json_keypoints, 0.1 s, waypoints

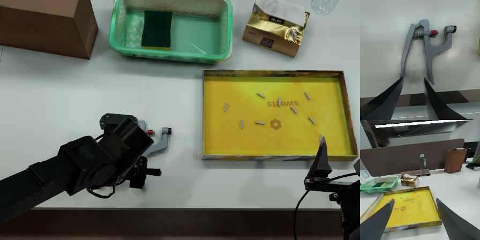R 246 -308 158, 100 -4 -6, -5 -99 -10, 85. L 233 107 43, 27 -4 -96, -11 -99 1, 39. Camera 3 3 850, 39 -2 -92, 0 -100 2
{"right": {"points": [126.0, -303.3, 165.6, 248.2, -255.9, 163.1, 243.2, -360.7, 153.0]}, "left": {"points": [200.9, 111.6, 159.0, 229.4, 77.5, 43.7, 236.0, 135.8, 43.1]}}

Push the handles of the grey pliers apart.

{"right": {"points": [140.3, -299.5, 167.0, 255.7, -247.2, 145.9, 260.9, -338.4, 145.9]}, "left": {"points": [201.8, 109.8, 138.8, 230.1, 75.3, 23.7, 236.7, 133.4, 22.7]}}
